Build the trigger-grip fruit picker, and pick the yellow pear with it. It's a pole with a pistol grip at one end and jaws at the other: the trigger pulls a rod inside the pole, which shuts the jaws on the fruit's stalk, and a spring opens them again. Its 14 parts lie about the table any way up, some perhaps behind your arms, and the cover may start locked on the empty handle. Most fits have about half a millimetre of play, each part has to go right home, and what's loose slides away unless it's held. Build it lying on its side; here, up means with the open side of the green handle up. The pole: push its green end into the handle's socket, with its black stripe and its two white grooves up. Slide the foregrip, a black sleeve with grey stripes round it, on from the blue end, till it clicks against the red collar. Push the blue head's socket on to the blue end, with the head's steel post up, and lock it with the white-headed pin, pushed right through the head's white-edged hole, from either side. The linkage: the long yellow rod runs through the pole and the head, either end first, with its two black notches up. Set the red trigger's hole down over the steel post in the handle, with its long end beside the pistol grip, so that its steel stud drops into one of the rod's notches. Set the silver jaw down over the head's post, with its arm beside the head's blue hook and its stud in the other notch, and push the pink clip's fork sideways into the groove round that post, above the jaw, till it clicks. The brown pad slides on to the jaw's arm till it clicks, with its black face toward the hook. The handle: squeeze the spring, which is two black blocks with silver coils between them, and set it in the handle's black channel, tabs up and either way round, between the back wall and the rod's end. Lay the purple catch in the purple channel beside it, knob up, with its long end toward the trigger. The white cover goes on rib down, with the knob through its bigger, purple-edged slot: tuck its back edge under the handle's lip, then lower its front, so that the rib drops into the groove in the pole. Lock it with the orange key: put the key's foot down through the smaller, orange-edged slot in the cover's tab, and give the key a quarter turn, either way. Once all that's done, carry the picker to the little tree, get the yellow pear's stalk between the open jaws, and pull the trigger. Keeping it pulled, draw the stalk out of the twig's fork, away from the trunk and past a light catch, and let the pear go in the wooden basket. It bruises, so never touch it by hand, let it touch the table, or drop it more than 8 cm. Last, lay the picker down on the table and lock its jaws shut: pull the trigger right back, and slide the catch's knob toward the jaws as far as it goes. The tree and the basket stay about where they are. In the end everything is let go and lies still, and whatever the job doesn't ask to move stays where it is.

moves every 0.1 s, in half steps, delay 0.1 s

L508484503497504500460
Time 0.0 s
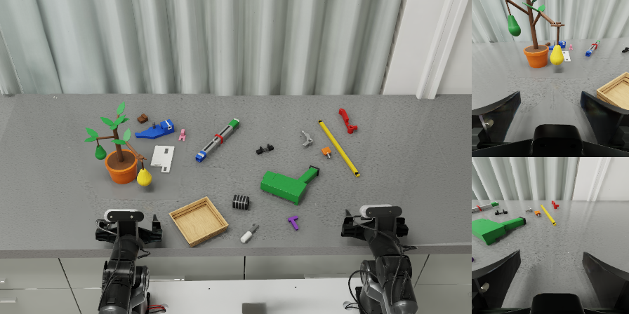C545 R583758457498533594600502501100 L436760456495535594600506503100

L515468505495508497460
L526440515490514498460
L536412524490518495477
L550394539488524495490
L560390551486526493500
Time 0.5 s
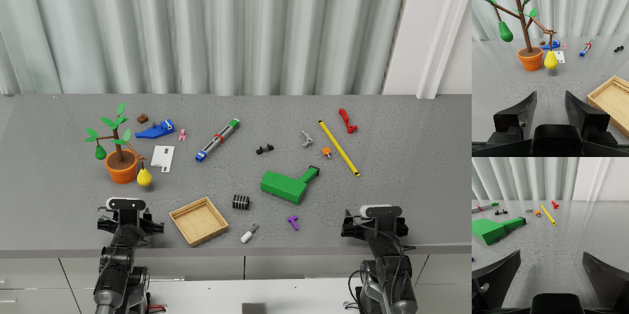C545 R583758457498533594600502501100 L440753458502543590600505495045

L573392564484528493500
L583398571482528494500
L596410578482526497500
L603418583482524497500
L614428584483522499500
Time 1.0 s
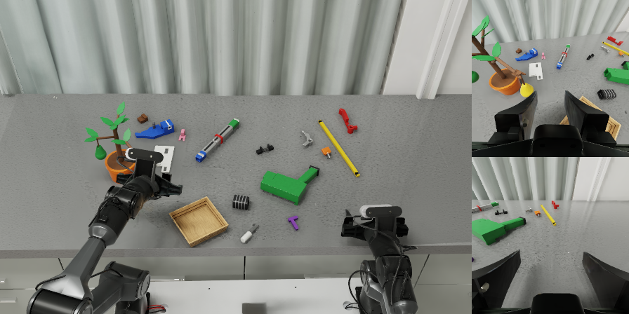C545 R583758457498533594600502501100 L456735472520556581597501475044

L622434580486522499500
L629448571486522499500
L631456567487520500500
L635464556490520501500
L637472546490518501500
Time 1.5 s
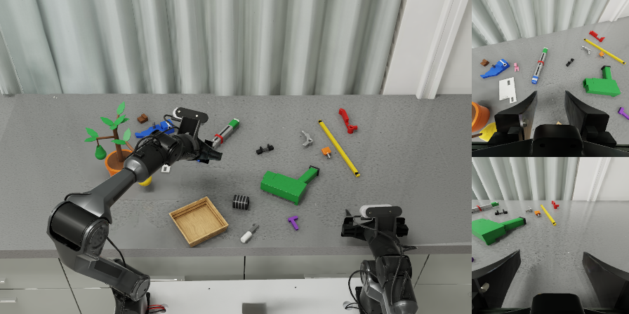C545 R583758457498533594600502501100 L482729489531568566591498459044

L636480533493518501500
L634484524493518501500
L632490513494516500500
L630492504494516500500
L628498493494514500500
